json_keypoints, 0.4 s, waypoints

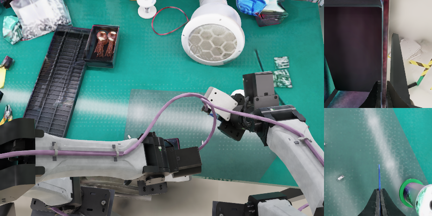R 250 -134 106, 35 36 -86, 89 -41 20, 0. L 80 40 70, 11 7 -99, -97 -23 -12, 4. Camera -69 -7 840, 41 4 -91, 10 -99 0
{"right": {"points": [207.7, -176.9, 209.7, 241.2, -129.7, 104.0, 259.4, -138.1, 108.1]}, "left": {"points": [67.8, 31.6, 188.8, 69.0, 37.3, 68.4, 92.0, 42.7, 71.2]}}

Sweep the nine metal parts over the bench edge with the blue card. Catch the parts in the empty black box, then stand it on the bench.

{"right": {"points": [209.1, -168.5, 195.7, 229.4, -123.6, 85.9, 246.0, -134.7, 86.2]}, "left": {"points": [7.7, 11.7, 188.8, 13.0, 13.7, 68.5, 32.8, 13.9, 71.1]}}
